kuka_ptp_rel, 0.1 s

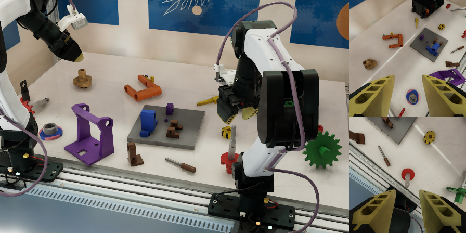R joints 21 55 58 -81 -5 -20, 140 -233 172, 16 15 -98, 67 -75 -1, 44. L joints 9 68 67 -63 34 50, 268 252 231, 45 -50 -74, -74 -67 0, 50. Camera -816 -344 756, 82 23 -52, 27 -96 0

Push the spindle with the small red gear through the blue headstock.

R: PTP_REL {A1 -0.05, A2 -0.51, A3 -0.90, A4 0.38, A5 -0.07, A6 -0.07}
R: GRIP(43.1)
L: GRIP(50.4)
